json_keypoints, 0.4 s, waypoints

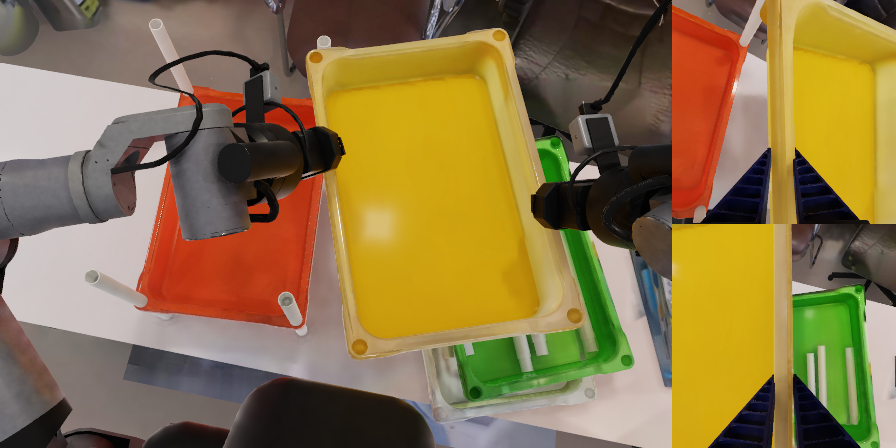R 445 -254 407, 40 27 -88, 32 -94 -14, 19. L 456 49 409, 52 -29 -80, 27 -83 48, 23. Camera 142 -21 1123, 29 5 -95, 18 -98 0
{"right": {"points": [397.1, -285.6, 512.2, 438.4, -235.3, 409.5, 450.7, -271.7, 404.0]}, "left": {"points": [393.9, 83.9, 505.0, 462.0, 30.9, 418.8, 450.3, 66.5, 398.3]}}

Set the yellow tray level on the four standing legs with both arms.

{"right": {"points": [389.2, -121.6, 558.9, 439.4, -86.1, 455.3, 443.1, -105.6, 452.4]}, "left": {"points": [438.2, 243.5, 548.7, 496.3, 191.9, 456.7, 493.1, 209.1, 447.2]}}
